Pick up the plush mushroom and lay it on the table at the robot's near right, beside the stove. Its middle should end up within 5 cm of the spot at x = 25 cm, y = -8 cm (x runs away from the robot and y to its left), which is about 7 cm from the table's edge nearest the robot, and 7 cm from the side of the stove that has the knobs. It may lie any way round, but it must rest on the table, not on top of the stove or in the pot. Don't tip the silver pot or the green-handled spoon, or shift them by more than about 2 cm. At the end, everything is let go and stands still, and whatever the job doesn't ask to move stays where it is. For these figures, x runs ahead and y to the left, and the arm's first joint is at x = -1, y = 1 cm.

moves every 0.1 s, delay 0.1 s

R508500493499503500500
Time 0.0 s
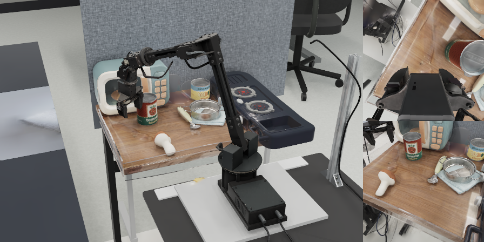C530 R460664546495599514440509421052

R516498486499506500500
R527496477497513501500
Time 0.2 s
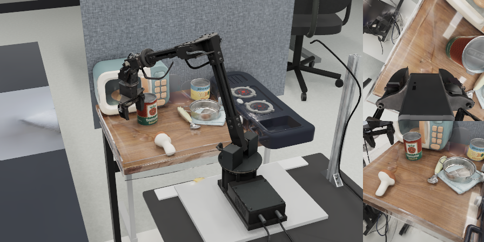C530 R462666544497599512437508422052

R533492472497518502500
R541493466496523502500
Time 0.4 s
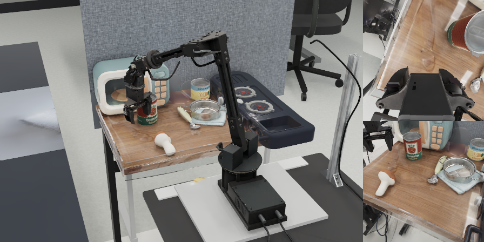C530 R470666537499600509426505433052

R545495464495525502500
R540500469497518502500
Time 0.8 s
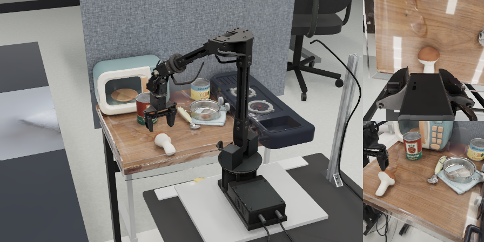C530 R485667524498600503411500455052

R511508493
R504504498
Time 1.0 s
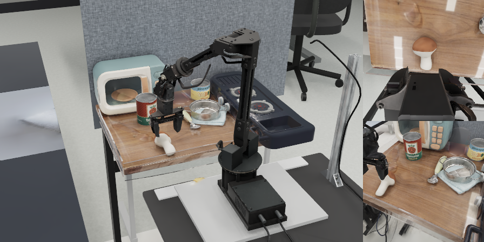C530 R487669523498600503410499456052

R502500499
R501498500
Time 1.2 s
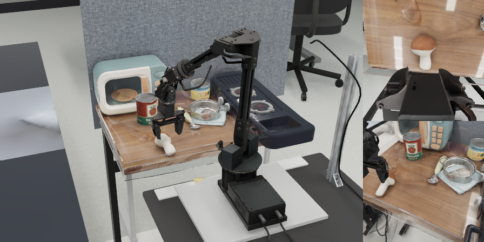C530 R488669522498600503410500456052

hold
R501498501
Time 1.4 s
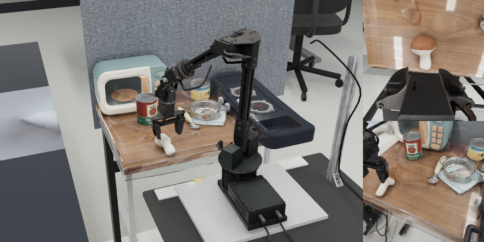C530 R488669522498600503410500456052

hold
hold
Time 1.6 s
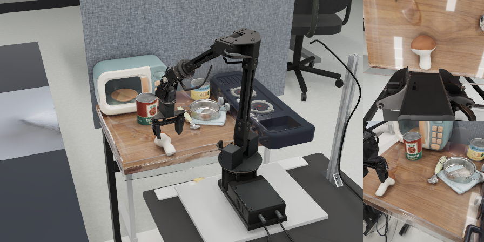C530 R488669522498600503410499456052

hold
R500507502
R500515503
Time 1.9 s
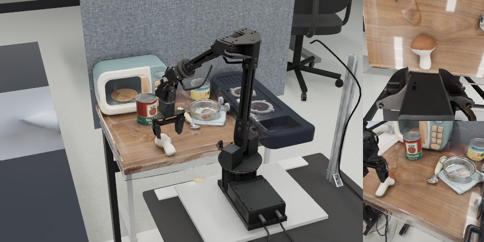C530 R487669523496600505410499456052

R502523503
R502528502
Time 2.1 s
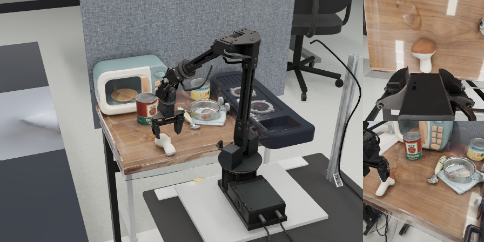C530 R487672524495600507410498457052

R502527500499501498500
R502523499
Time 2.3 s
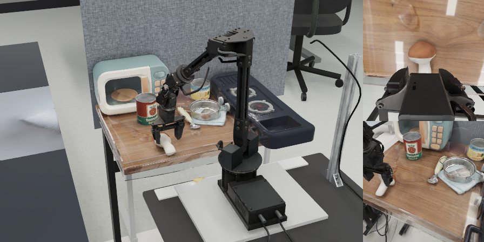C530 R487677525495600507409499458052

R502515499
R501511499
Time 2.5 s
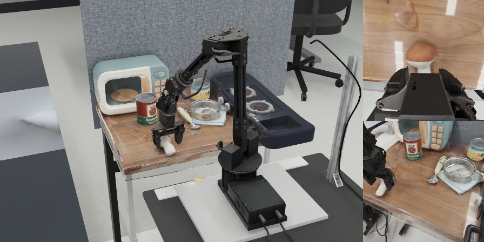C530 R487680525496600506409499458052

R501506499
R501504499
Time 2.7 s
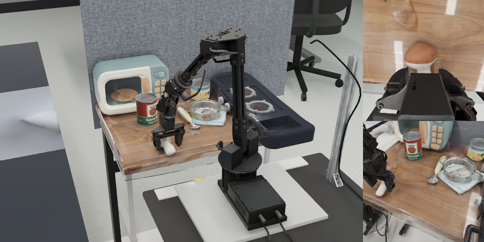C530 R487681525496600506409499458052

R501502499
R501502499
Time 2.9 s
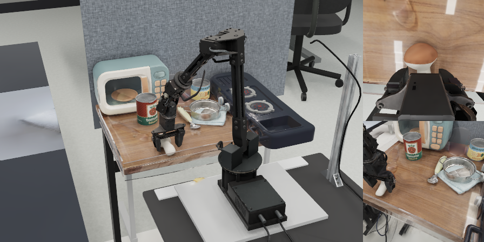C530 R487681525496600506409499458052

R501502499
hold
R501502499
hold
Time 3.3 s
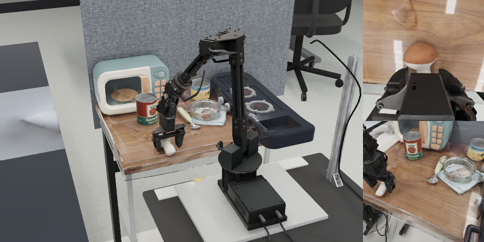C530 R488681525497600506409499458052

hold
hold
R500502500500500500460
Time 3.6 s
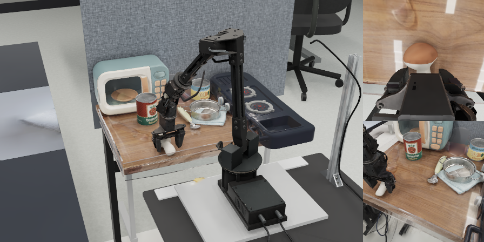C530 R488681525497600506409499458052

R500505500500499500460
R499504500500500500461
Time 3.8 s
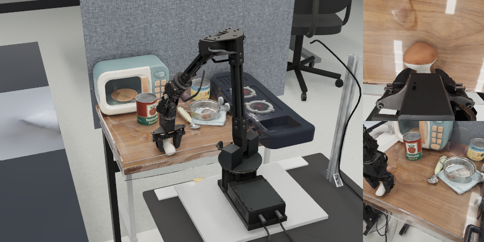C530 R487682525496600506409499458020

R500503499500500500480
R500502500500500500483
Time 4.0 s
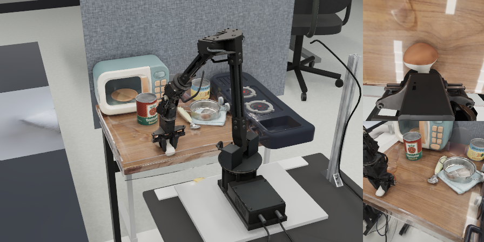C530 R487683525496600506409499458018

R500501499499500499483
R500500499499500499483
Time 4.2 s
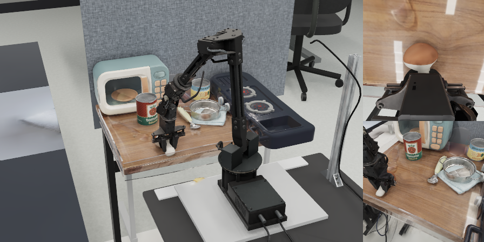C530 R487683525496600507409499458018

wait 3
R500492500
R500484500
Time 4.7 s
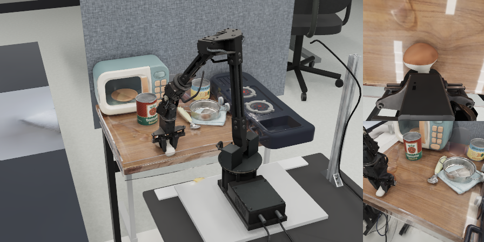C530 R488683525497600506409500458018

R503470502
R505460505
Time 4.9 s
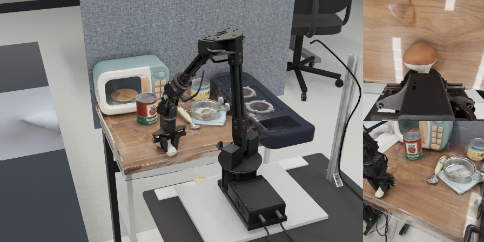C530 R489680523501600501409501458018

R507461511503500503490
R510470513503500503490
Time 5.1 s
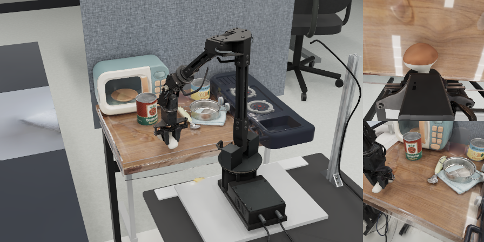C530 R490674524500600502409501458018

R508484509
R503492505
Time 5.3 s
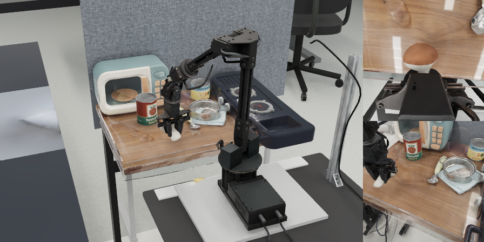C530 R492670526499600503409500458018

R501496502
R500496502
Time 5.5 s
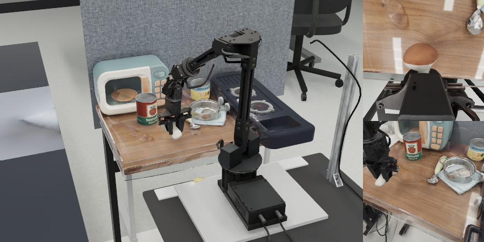C530 R492670526499600503409500458018

R500496501
R500496501
R499496501
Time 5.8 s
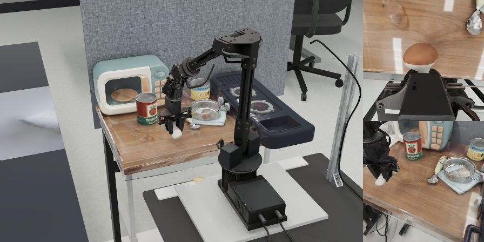C530 R492669527498600504409500458018

hold
hold
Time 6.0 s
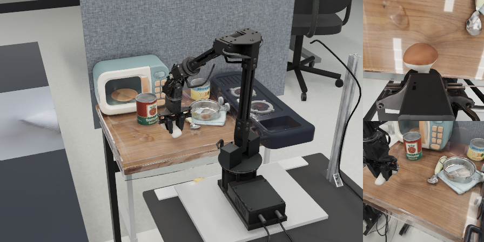C530 R492669527498600504409500458018

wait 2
R510500504
R520500509500501500490
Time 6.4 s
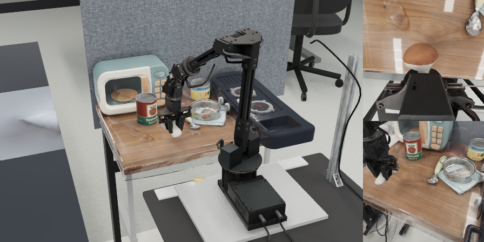C530 R492668527498600504410500457018

R532500515500504500490
R540501517500506500490
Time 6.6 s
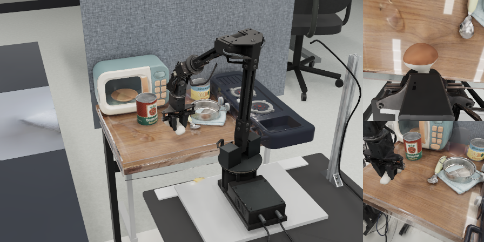C530 R498668530497600506410500456018

R550501521500508500490
R557501525500509500490
